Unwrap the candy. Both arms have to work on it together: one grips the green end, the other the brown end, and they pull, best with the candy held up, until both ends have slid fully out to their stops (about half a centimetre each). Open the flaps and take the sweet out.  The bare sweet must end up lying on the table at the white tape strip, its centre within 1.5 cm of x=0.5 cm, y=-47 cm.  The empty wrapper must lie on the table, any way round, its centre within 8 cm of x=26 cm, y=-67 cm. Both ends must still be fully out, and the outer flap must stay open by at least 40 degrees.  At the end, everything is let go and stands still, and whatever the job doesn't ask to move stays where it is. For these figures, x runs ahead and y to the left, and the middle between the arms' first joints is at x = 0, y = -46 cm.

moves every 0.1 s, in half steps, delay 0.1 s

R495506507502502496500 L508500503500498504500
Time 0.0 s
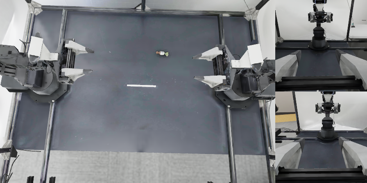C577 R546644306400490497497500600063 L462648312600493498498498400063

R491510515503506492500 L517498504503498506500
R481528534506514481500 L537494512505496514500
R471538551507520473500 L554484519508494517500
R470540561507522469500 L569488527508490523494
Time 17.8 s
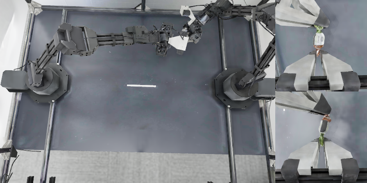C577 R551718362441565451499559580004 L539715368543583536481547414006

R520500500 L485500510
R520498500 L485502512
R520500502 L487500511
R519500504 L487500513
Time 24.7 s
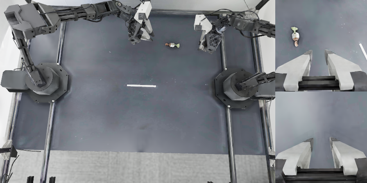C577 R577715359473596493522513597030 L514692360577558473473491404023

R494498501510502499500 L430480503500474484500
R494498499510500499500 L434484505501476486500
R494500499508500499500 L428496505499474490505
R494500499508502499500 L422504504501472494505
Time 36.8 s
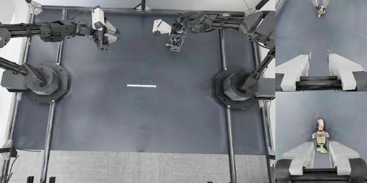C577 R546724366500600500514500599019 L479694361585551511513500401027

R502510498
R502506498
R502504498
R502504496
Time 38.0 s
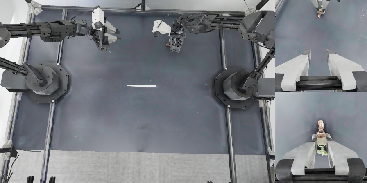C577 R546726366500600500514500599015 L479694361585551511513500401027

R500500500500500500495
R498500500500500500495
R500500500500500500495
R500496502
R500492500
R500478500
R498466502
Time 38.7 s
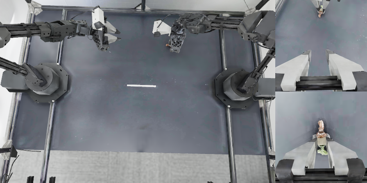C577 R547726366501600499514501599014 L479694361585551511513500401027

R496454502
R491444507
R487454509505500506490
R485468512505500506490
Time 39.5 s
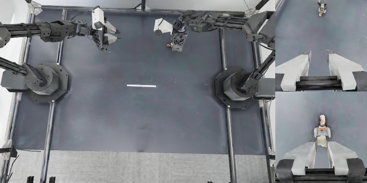C577 R548720365503600498514502599014 L479694361585551511513500401027

R489484509505500506504
R492490505
R496494502500500502490
R498498502
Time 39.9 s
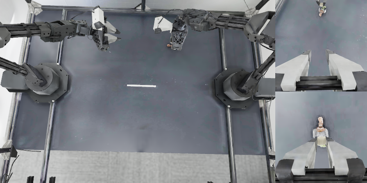C577 R546718366501600500514500599015 L479694361585551511513500401027

R500498500500500500504
hold
R502500500500500500490
hold
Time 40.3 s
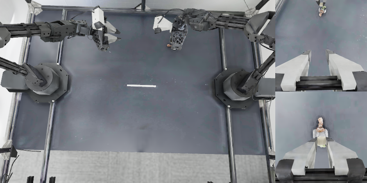C577 R546718366500600500514500599015 L479694361585551511513500401027

hold
R493496489500500500504
R486494481
R470490459500500500490
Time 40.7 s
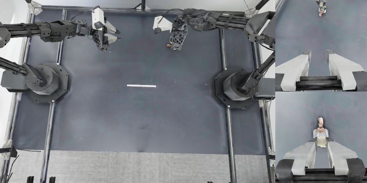C577 R545717365500600500515500599015 L479694361585551511513500401027

R456486442
R458488446
R456492444
R454498442500500500504
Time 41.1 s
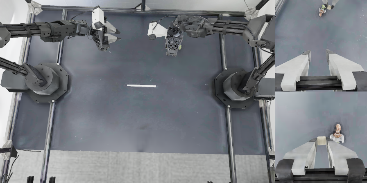C577 R539716355501600500514500599015 L479694361585551511513500401027

R452500439
R451508435500498498490
R453514432
R453514436500498498504
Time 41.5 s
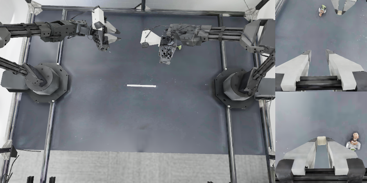C577 R530715344500600500515500599015 L479694361585551511513500401027

R453514434
R453514434500500498490
R453514436
R453514436500500498504
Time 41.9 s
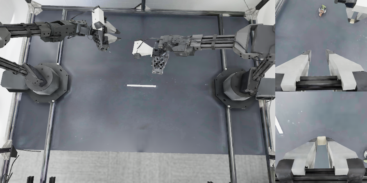C577 R521716332500600500515500599015 L479694361585551511513500401027

R453514436
R451514433500500498490
R453520434
R458526442500498498504
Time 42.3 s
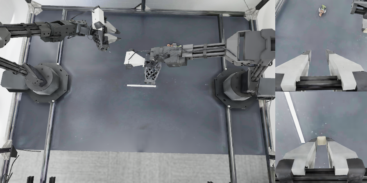C577 R513717321500600500515500599015 L479694361585551511513500401027

R465524453
R477518472500500498490
R484520480
R486524483500500498504
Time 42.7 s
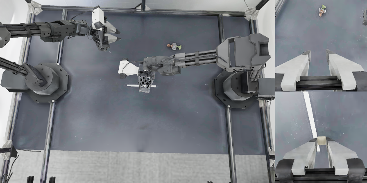C577 R508720315500600500514500599015 L479694361585551511513500401027

R488526483
R488522483500500500490
R491520487
R493518491500500500504
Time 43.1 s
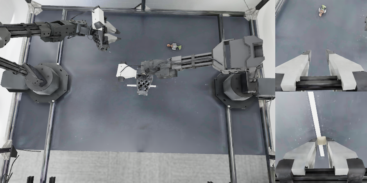C577 R507723312500600500514500599015 L479694361585551511513500401027

R493520493
R495522494500502500490
R497518494
R500516496500500500504
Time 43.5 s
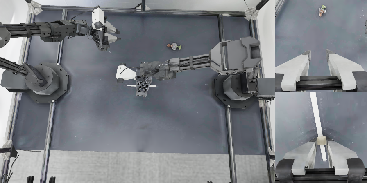C577 R506725312500600500514500599015 L479694361585551511513500401027

R500512498500500498490
R504512498500500498495
R504510498500500498495
R502508498502500498495
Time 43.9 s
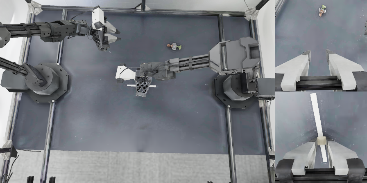C577 R505726312499600499514501599015 L479694361585551511513500401027

R504508498
R504506500
R502504500
hold
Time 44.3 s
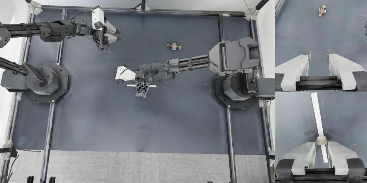C577 R506727311500600500514500599015 L479694361585551511513500401027

R500502500500500500514
R500500500500500500506
R500500500500500500510
R502500500500500500505
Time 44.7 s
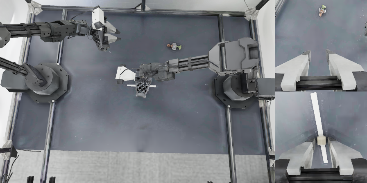C577 R506727311500600500514500599024 L479694361585551511513500401027

R502490500500500500505
R500480500
R500456500
R496432500
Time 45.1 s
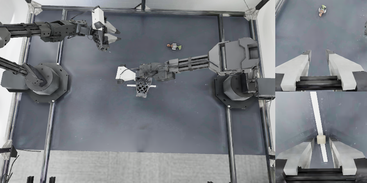C577 R507726311503600500515500599028 L479694361585551511513500401027

R492412501
R490408499
R490424499
R492442499
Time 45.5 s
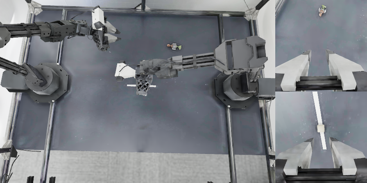C577 R507714311502600500515500599028 L479694361585551511513500401027

R494462501
R494472499
R494476499
R494480501
